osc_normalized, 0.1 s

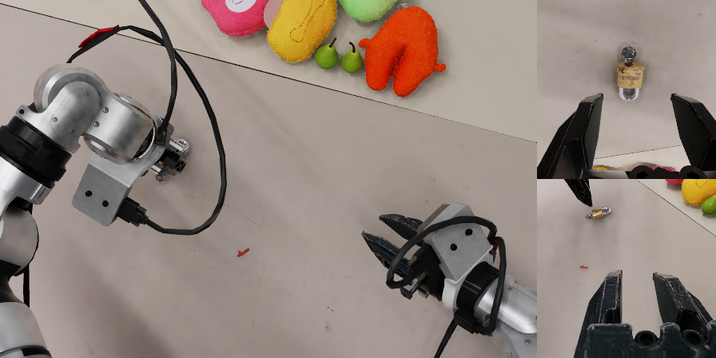R 263 -85 116, 36 79 -49, 85 -50 -17, 22. L 302 166 51, 13 -5 -99, 33 94 -1, 46. Camera 124 -4 846, 22 5 -97, 24 -97 0

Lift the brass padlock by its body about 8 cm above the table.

[0.000, 0.000, 0.000, 0.000, 0.000, 0.000, 0.47, 0.005, 0.000, -0.027, 0.004, -0.003, 0.002, -0.12]
